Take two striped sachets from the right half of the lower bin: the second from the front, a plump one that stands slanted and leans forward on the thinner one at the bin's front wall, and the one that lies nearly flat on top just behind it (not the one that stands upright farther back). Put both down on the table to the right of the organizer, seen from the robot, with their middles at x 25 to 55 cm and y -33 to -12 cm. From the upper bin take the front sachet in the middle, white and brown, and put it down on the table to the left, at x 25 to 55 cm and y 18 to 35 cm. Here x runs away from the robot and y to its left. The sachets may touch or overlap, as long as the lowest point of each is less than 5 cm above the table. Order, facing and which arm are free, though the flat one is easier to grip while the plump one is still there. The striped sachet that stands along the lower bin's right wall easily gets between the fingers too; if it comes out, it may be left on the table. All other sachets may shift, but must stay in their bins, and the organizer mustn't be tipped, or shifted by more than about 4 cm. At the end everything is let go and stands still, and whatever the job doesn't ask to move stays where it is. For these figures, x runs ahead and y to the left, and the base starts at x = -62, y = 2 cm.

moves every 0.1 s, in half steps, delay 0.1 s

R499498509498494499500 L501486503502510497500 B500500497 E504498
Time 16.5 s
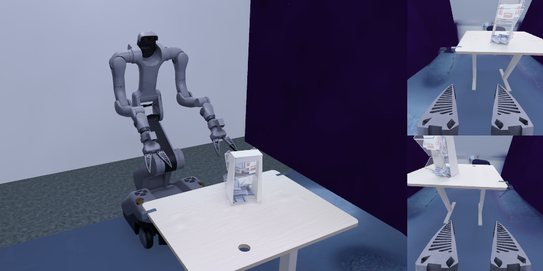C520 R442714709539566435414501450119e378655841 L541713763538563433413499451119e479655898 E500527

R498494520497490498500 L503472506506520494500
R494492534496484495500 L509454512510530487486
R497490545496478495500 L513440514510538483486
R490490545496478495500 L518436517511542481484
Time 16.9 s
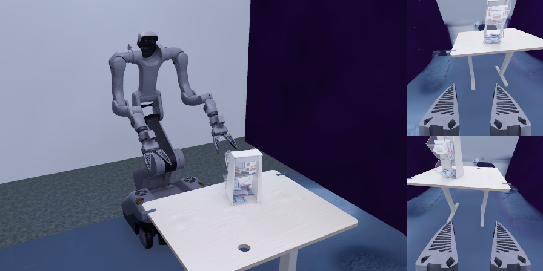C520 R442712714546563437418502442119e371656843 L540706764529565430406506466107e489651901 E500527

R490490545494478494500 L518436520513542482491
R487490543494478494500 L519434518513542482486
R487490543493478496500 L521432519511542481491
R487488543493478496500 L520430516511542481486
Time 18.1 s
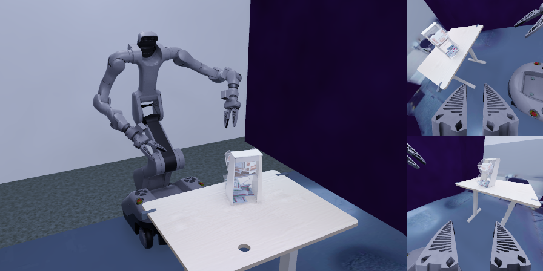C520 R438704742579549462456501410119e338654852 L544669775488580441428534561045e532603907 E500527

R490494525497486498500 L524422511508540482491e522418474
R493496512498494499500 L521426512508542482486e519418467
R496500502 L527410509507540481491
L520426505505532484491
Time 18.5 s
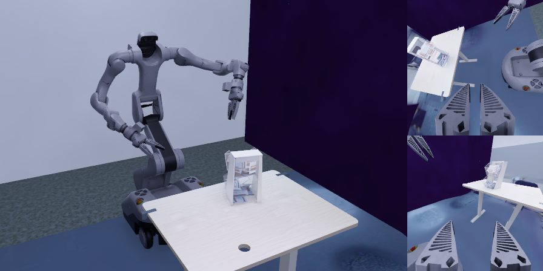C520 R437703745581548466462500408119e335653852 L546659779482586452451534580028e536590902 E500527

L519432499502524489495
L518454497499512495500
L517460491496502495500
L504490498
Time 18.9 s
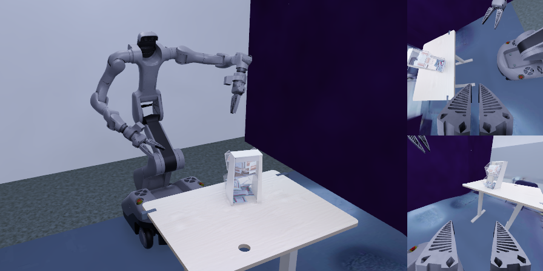C520 R437703745581548466462500408119e335653852 L548651779481588457465535587021e537578898 E500527

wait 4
B505499498
B510497497
B515496496
B518495496
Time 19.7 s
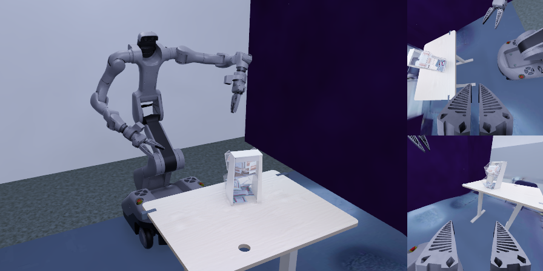C520 R437703744581548466461500408119e335653851 L548650778481588457466535587021e538577896 E500527

B520494496
B521493495
B521493495
B522493495
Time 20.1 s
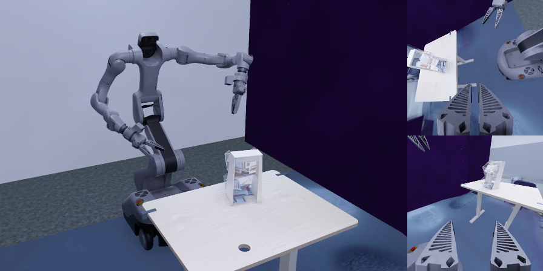C520 R437703741581548465461500408119e336653848 L549650773480588457466535587021e539577892 E500527

B522493495
B522493496
B522493496
B521493495
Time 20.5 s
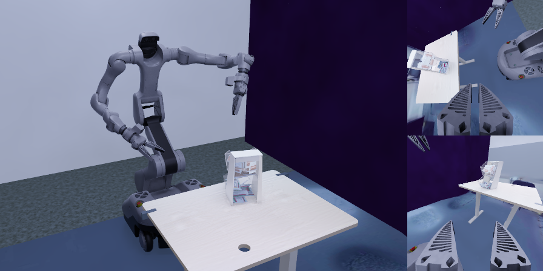C520 R437703735581548465460500408119e337653844 L549650766480588457467535588021e541577885 E500527

B521494495
B521494495
B521494495
B521493495
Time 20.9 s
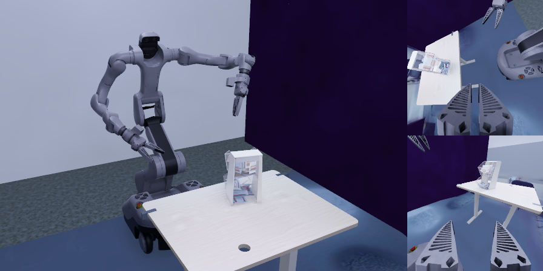C520 R438703730580548464459500409119e339653840 L550650761480588457468535588021e542577879 E500527

B522493496
B522493496
B522493495
B522493495
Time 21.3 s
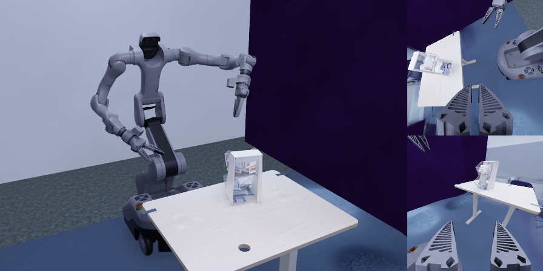C520 R438703725580548463458500409119e340653836 L550650755479588457469535588021e544577874 E500527

B521493495
B521494495
B521494495
B521494495
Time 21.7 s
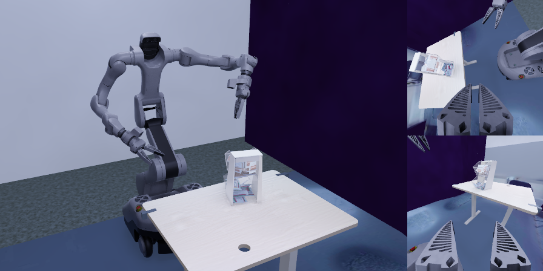C520 R438703721580548462457500410119e341653832 L550650749479588458470535588021e545577868 E500527

B521493496
B522493496
B522493495
B522493495
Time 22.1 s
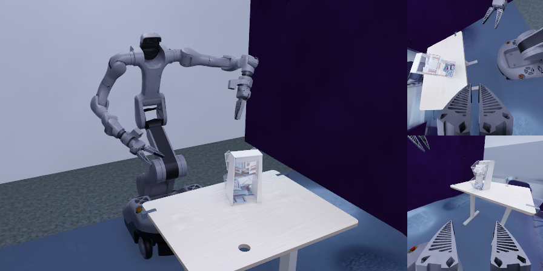C520 R438703716579548462457500410119e342653828 L551650744479588458470535589021e546577863 E500527

B522493495
B521494495
B521494495
B521494496
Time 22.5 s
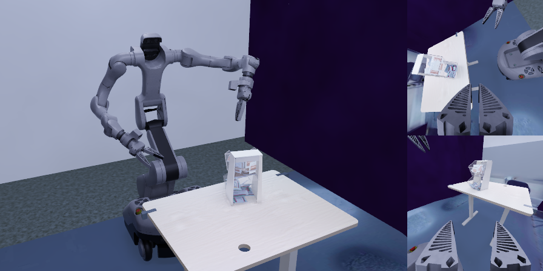C520 R438703711579548461456500410119e343653824 L551650738478588458471535589021e548577857 E500527

B521493496
B522493495
B522493495
B522493495
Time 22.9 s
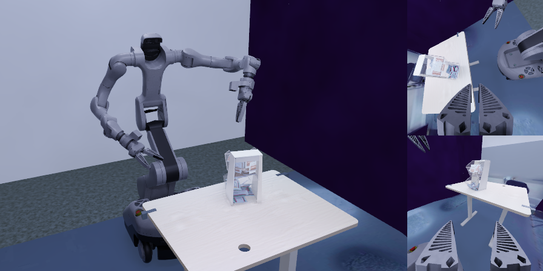C520 R438703706578548460455500411119e344653820 L551650731478588458472535589021e549577850 E500527

B522494495
B521494495
B521494496
B521493496
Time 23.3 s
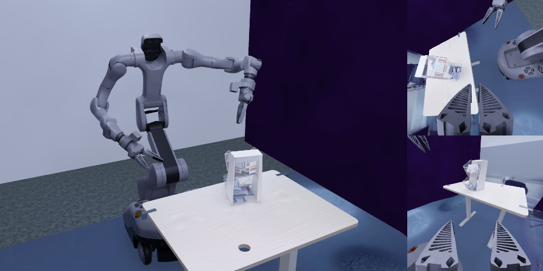C520 R438703701578548460454500411119e345653816 L551650725477588458473535590021e550577844 E500527

B521493496
B522493495
B522493495
B522494495
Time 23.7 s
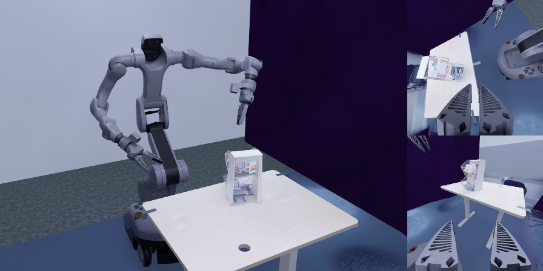C520 R438703697578548459453500412119e346653812 L552650720477588458474535590021e551577839 E500527

B522494495
B522494495
B521493495
B521493496
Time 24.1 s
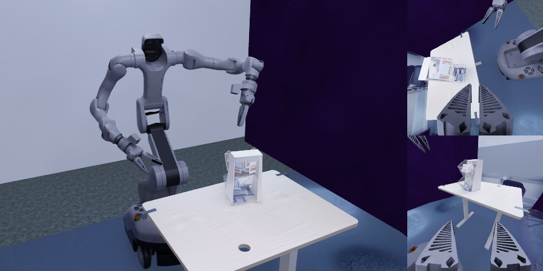C520 R438703691577548458452500412119e347653808 L552650713477588459475535590021e553577832 E500527

B521493496
B522493496
B522494495
B522494495
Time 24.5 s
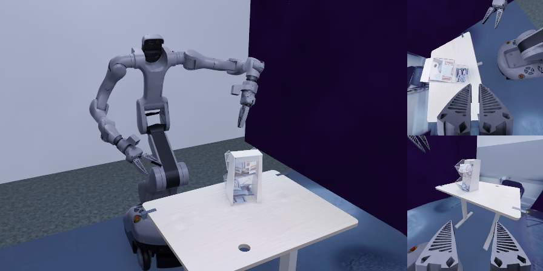C520 R437703687577548458452500412119e347653804 L552650708476588459475535590021e553577827 E500527

B522494495
B521494495
B521493495
B521493496
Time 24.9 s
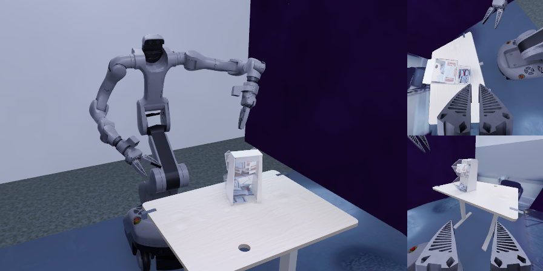C520 R437703682577548457451500413119e348653800 L552650702476588459476535590021e555577821 E500527

B521493496
B522493495
B522494495
B522494495
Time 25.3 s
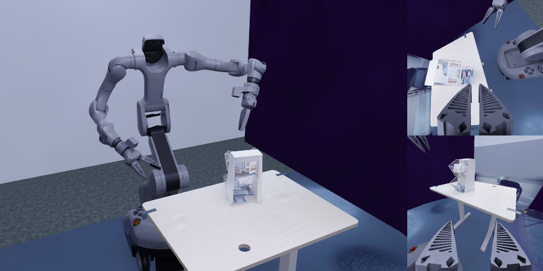C520 R437703677576548456450500413119e349653796 L551650696476588459477535591021e555577815 E500527

B522494495
B522494495
B521493496
B521493496
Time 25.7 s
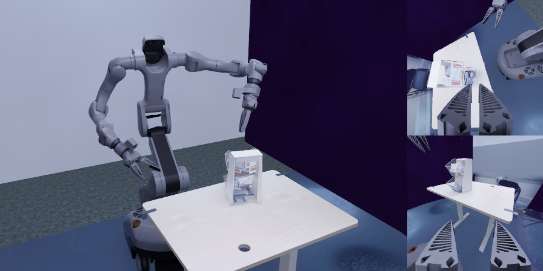C520 R437703672576548455449500414119e350653792 L551650690475588460478535591021e556577809 E500527

B521493495
B522494495
B522494495
B522494496
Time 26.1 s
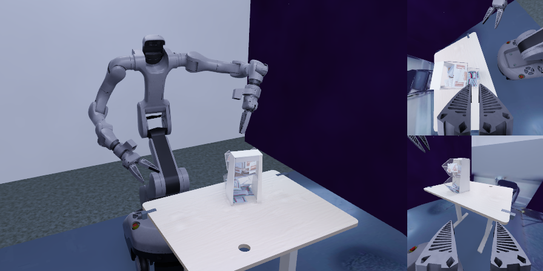C520 R436703667575548455449500414119e350653788 L551650685475588460478535591021e557577803 E500527

B522494495
B522493495
B521493495
B521493495
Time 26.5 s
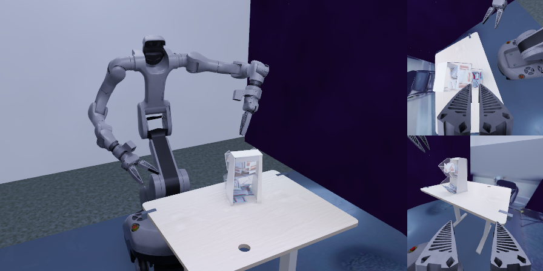C520 R436703662575548454448500415119e351653783 L551650678474588460479535591021e558577797 E500527

B521494496
B521494496
B522494496
B522494495
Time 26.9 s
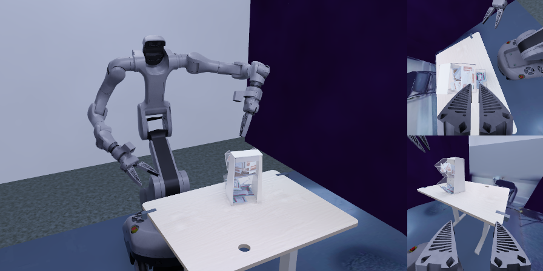C520 R435703657575548453447500415119e352653779 L550650672474588460480535591021e559577791 E500527

B517495496
B512496498
B508497499
hold
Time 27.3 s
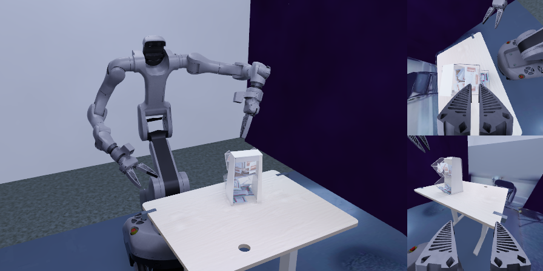C520 R435703654574548453447500415119e352653776 L550650668474588460481535591021e559577787 E500527

hold
hold
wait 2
L495512492
L490526481
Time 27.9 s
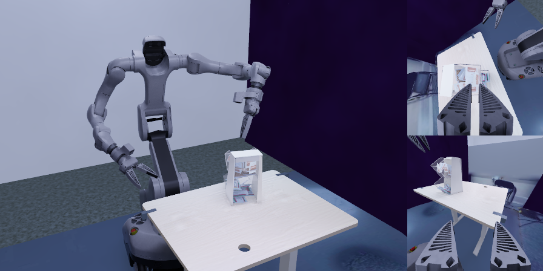C520 R435703653574548453447500415119e352653775 L550650667474588460481536591021e559578785 E500527

L484546468
L479558460499502502500e491504460
L476556466e492500465
L483530464
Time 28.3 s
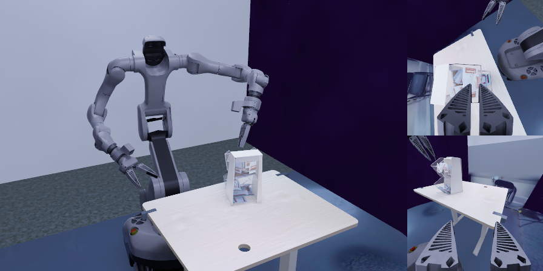C520 R435703653574548453447500416119e352653775 L547662661474588461481535592021e558580780 E500527

L485530477
L486534491
L491530497
L492524497e500492494
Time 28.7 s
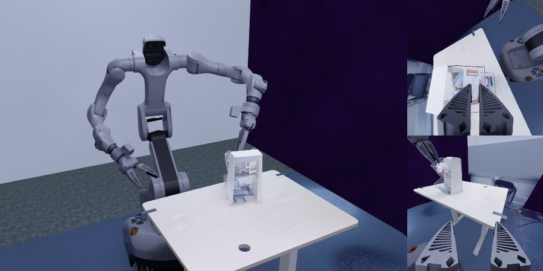C520 R435703653574548453447500416119e352653775 L545667659473588460481536591021e557580777 E500527

L496514499e500488496
L502492494
L499496497
hold
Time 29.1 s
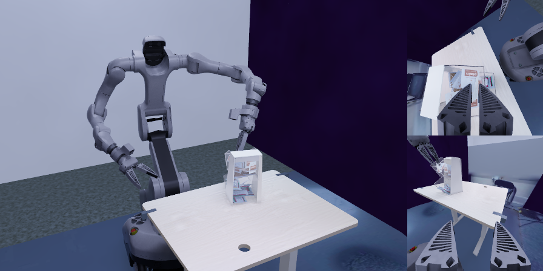C520 R435703653574548453446500416119e352653775 L544669658474588461481536592020e557580777 E500527

hold
hold
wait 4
L500500500500500500495
L500500500500500500495
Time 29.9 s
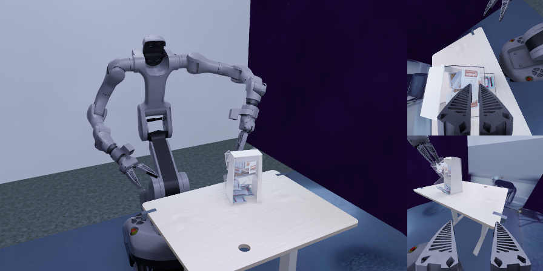C520 R435703653574548453446500416119e352653775 L544669658473588460481536592019e557580777 E500527

L500500500500500500492
L500500500500500500493
L500500500500500500495
L501500498500500500495
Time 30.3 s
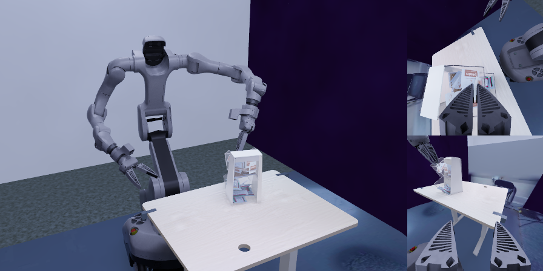C520 R435703653574548453446500416119e352653775 L544669658473588460481536592008e557580777 E500527

L501500498500500500495
L500500500500500500495
hold
hold
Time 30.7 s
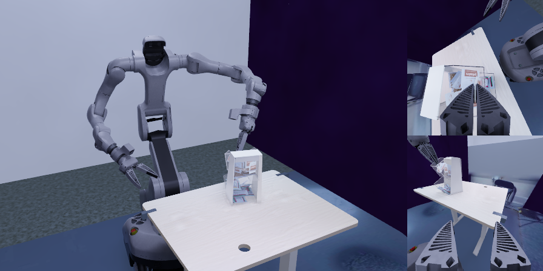C520 R435703653574548453446500416119e352653775 L544669658473588460481536592004e557579777 E500527

hold
L500484504500500500506
L503468510
L509444516
L512428519
L511438517
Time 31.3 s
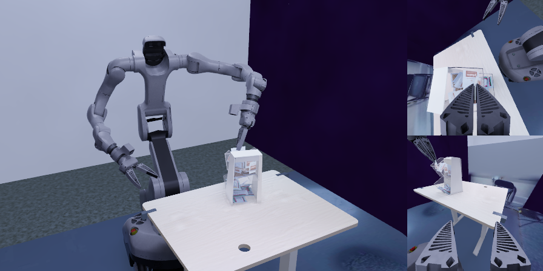C520 R435703653574548453446500416119e352653775 L544662661473588461482535592004e558577779 E500527

L510452512e505466517
L506474507e501474509
L508478495
L503492497
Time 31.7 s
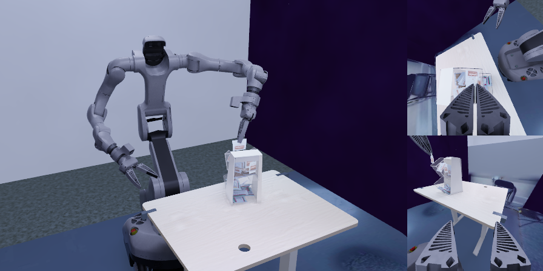C520 R435703653574548453446500416119e352653775 L546654663473588460482536592004e558572782 E500527

L502498501
hold
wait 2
L526500512496502494500
L550502525493504491500
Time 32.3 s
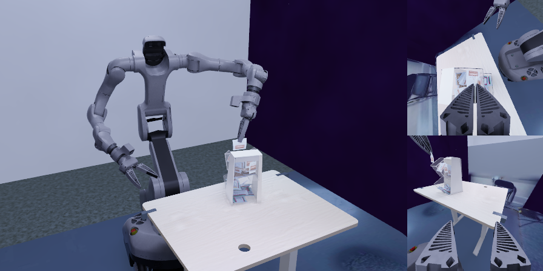C520 R435703653574548453446500416119e352653775 L547653664474587459482537591004e559572785 E500527

L587508543489506483500
L607512552485508477500
L604532547485508477500
L594552539485508477500
